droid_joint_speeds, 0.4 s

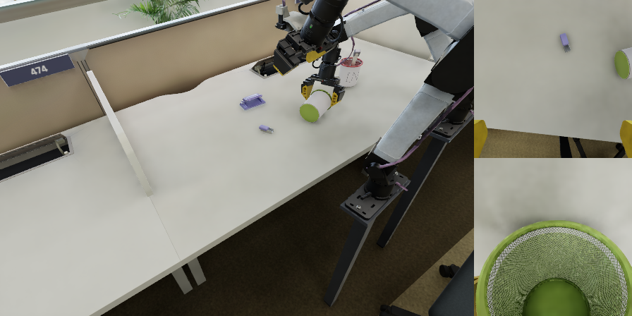R joints 26 127 100 -60 -19 104, 369 10 53, -9 31 -95, -97 -22 2, 94. L joints 12 77 97 -84 6 11, 273 271 314, 45 -1 -89, -1 -100 0, 94. Camera -149 774 612, 60 -41 -69, -63 -77 -9

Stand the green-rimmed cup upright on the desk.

[0.00, 0.00, 0.00, 0.00, 0.00, 0.00, 0.00, 0.00, 0.00, 0.00, 0.00, 0.00, 0.00, 0.00]
